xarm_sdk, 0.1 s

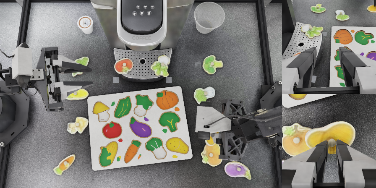R -61 -198 66, 1 23 -97, 99 -12 -1, 10. L 63 141 191, 17 -95 -28, -98 -18 2, 29. Camera -138 -1 792, 25 1 -97, 0 -100 -1
right.set_servo_cartesian([-61.3, -197.8, 65.9, -179.1, -13.5, 82.9])
right.set_gripper_position(115)
left.set_servo_cartesian([62.7, 140.8, 190.7, 176.1, -73.7, -76.0])
left.set_gripper_position(349)

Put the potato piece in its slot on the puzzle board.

right.set_servo_cartesian([-71.9, -176.2, 71.8, -176.7, -14.4, 99.9])
right.set_gripper_position(0)
left.set_servo_cartesian([87.5, 127.2, 161.1, 177.7, -66.1, -72.6])
left.set_gripper_position(345)
